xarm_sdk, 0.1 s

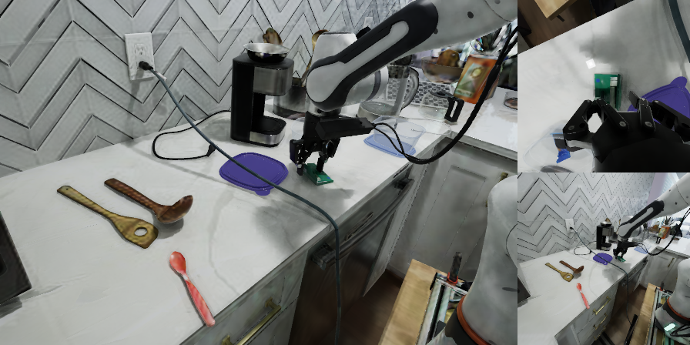R 453 -193 21, 1 0 -100, 50 87 1, 60. Camera 157 518 471, 46 -71 -53, -81 -58 7
arm.set_servo_cartesian([452.7, -193.5, 21.4, 179.6, 0.3, 150.2])
arm.set_gripper_position(572)

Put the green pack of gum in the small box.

arm.set_servo_cartesian([442.8, -207.3, 42.3, 180.1, -0.1, 151.1])
arm.set_gripper_position(780)
